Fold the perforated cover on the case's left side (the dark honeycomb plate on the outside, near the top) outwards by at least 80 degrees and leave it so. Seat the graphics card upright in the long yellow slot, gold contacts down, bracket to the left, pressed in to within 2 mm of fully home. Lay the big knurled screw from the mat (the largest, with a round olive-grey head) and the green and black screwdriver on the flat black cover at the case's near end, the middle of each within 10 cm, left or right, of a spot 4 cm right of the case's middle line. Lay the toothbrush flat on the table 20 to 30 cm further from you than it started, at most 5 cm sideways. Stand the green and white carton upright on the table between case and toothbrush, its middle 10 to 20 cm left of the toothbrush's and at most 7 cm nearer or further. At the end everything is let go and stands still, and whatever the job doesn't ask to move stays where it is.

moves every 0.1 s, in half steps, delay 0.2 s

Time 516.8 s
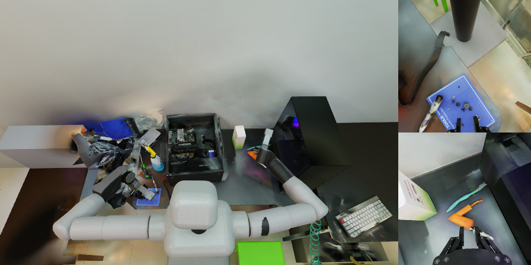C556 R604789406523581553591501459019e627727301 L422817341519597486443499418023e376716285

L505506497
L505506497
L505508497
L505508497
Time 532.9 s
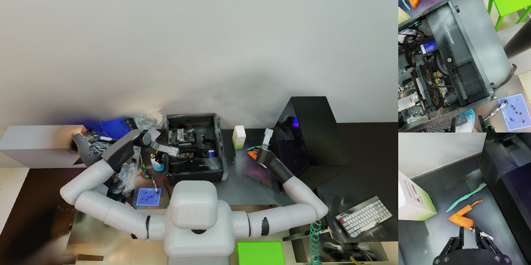C556 R604789406523581553591501459019e627727301 L455766381530595508464519408043e384698311

L450558501510530501500e485538479
L446562492508530502500e485536477
L443564483505532503500e486534476
L441564474503532503500e488530474
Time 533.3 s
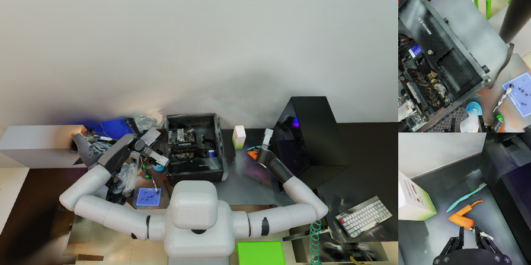C556 R604789406523581553591501459019e627727301 L445777381531595508443525422043e381705307

L438562467501530504500e489528472
L439560459498528506500e491524473
L441556455497526505500e493520473
L444552454495524505500e492518475
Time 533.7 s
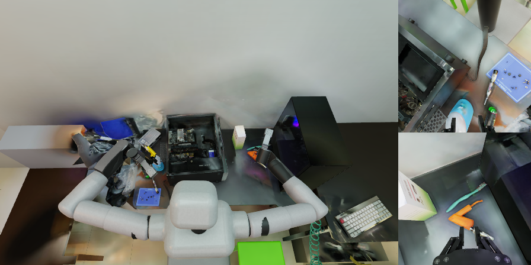C556 R604789406523581553591501459019e627727301 L433789374528596502425523438043e379710302

L446546455495522505500e494514476
L453538459495518505500e495510478
L462528465495514503500e496508482
L472522472495510503500e497506487
